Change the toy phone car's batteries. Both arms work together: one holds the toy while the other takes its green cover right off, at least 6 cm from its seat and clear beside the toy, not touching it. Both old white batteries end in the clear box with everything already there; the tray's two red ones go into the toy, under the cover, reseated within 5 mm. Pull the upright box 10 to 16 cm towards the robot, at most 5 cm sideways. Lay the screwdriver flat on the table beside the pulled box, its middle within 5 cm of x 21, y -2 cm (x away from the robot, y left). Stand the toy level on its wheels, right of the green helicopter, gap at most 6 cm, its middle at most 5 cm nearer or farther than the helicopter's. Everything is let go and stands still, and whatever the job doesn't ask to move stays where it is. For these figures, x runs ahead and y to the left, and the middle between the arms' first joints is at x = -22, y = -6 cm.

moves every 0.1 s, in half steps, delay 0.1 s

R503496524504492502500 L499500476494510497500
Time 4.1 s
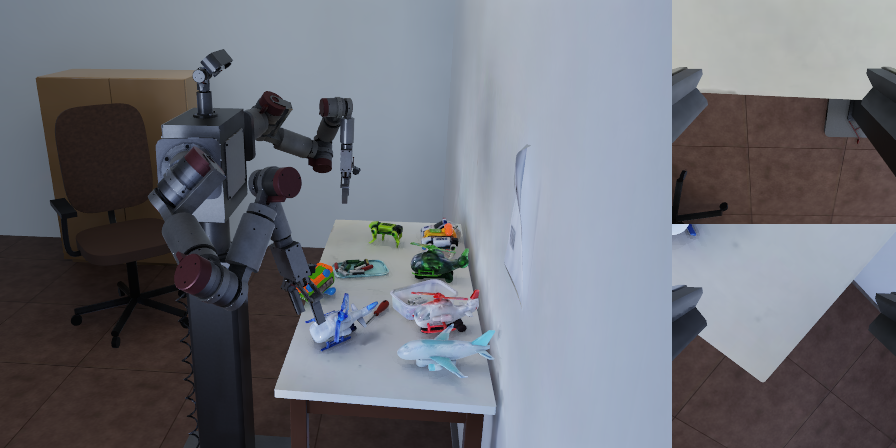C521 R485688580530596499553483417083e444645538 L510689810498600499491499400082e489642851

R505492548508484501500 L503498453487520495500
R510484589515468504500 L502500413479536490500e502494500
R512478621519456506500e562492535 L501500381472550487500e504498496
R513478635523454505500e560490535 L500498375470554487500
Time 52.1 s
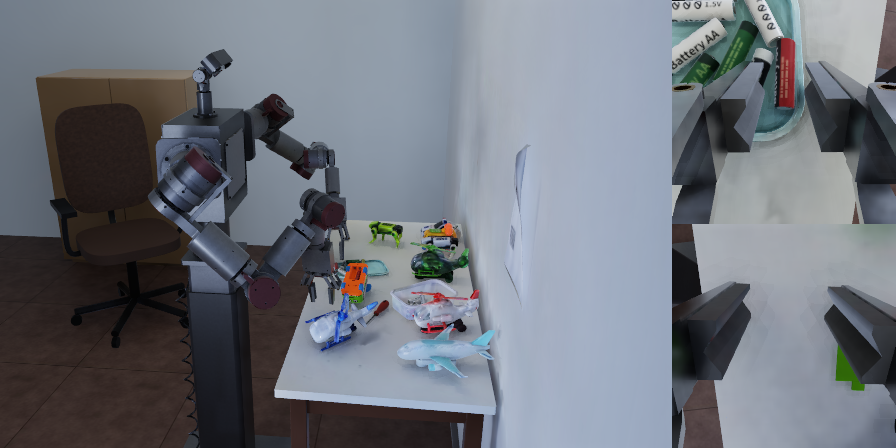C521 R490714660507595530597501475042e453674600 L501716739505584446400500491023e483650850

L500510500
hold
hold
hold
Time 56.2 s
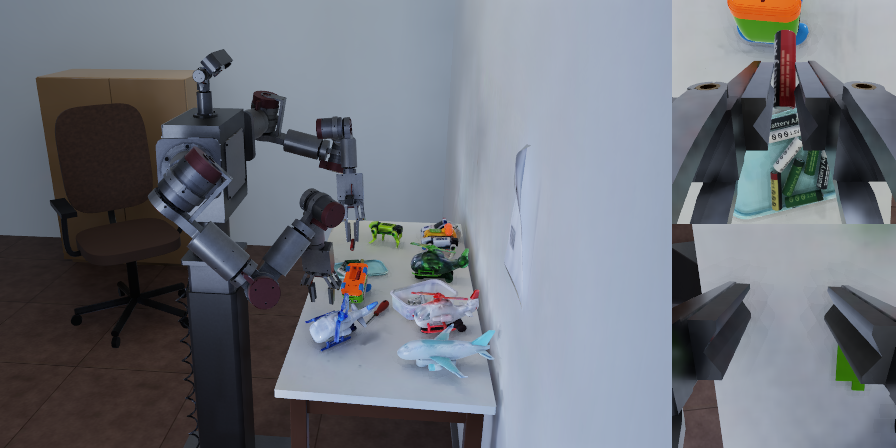C521 R490714660507595530597501475042e453674600 L514688709504594467401509513012e507628798

L503524399509510495490
L485540407507508495490
L483534436506506497490
L483522458502504500490
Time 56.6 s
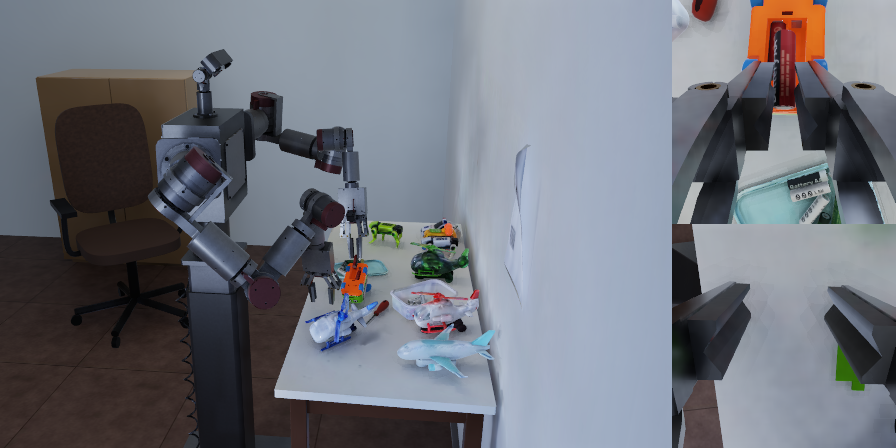C521 R490714660507595530597501475042e453674600 L514694690505596474403511521012e502622775

L492510479
L497502492
hold
hold
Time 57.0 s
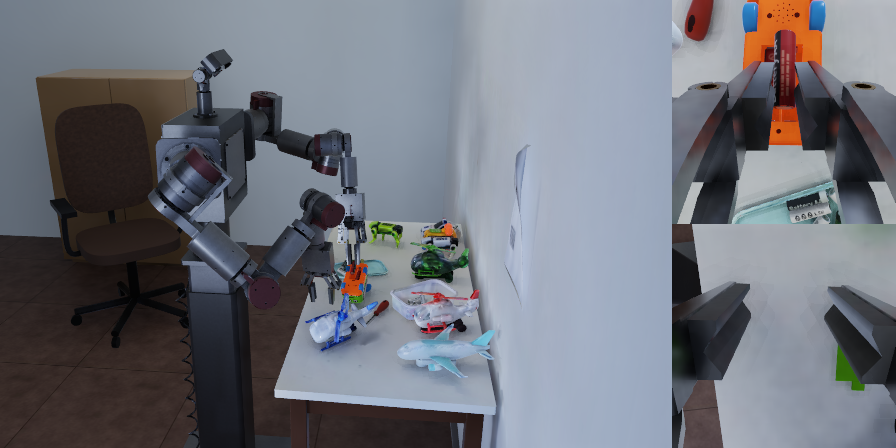C521 R490714660507595530597501475042e453674600 L513696686505597474403511522012e499622771

hold
L503508506498500500490
L506518513496502500490
L506522513
L503522512
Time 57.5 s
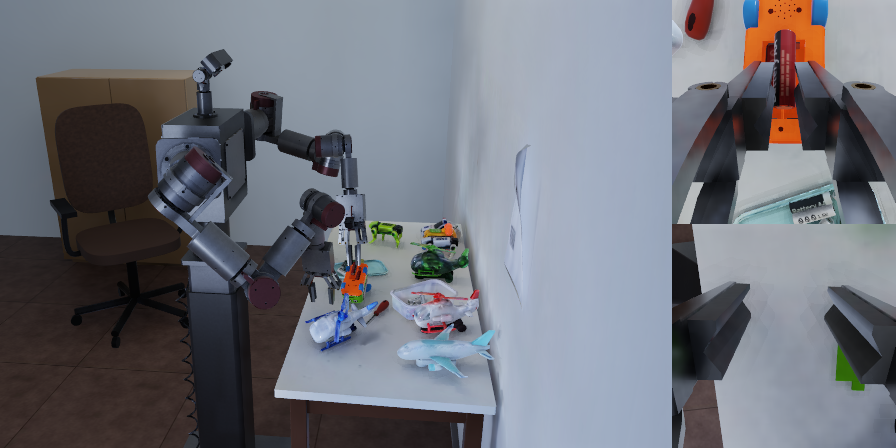C521 R490714660507595530597501475042e453674600 L514697687505596473403512523012e500624773

L501512506498500500514
L500504502500500500510
L502502500500498500507e502492500
hold
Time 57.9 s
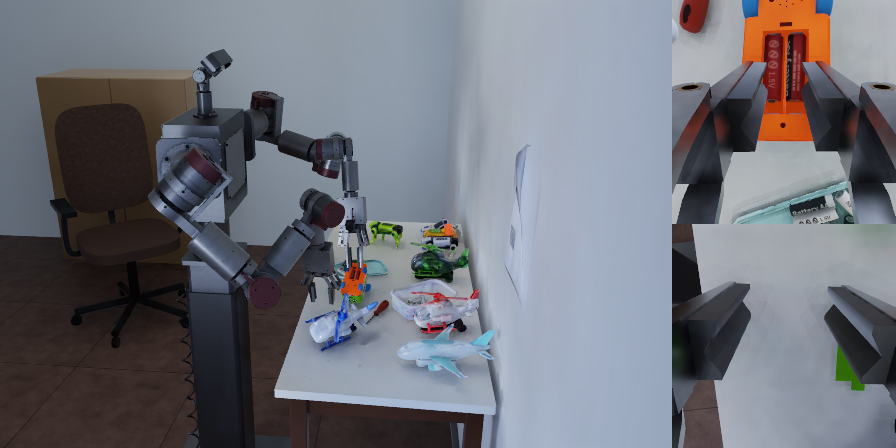C521 R490714660507595530597501475042e453674600 L515699688505596472403512523021e500626775

hold
hold
hold
hold
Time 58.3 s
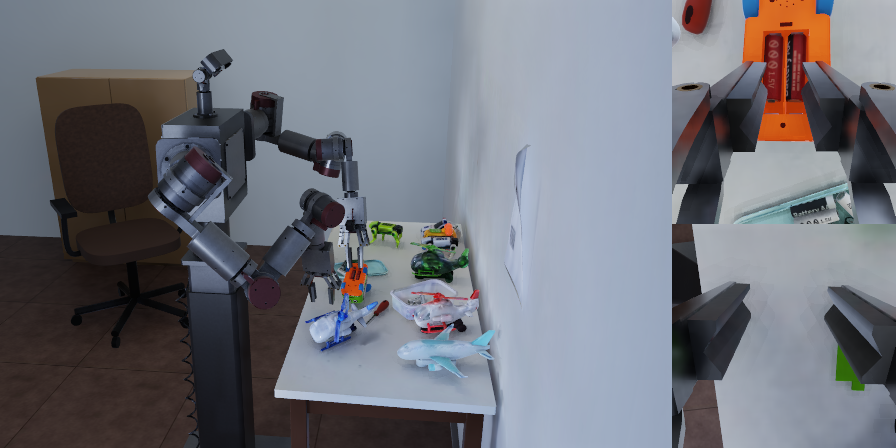C521 R490714660507595530597501475042e453673600 L515699687506596472403512522021e501625775

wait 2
R511504489492500501500 L500488498
R521510475484500504500 L497480494
R529512469478500504500 L499486494479502508516
R532514466477500507500 L502494496456504517516
R534512466477500507500 L507504507442500523530
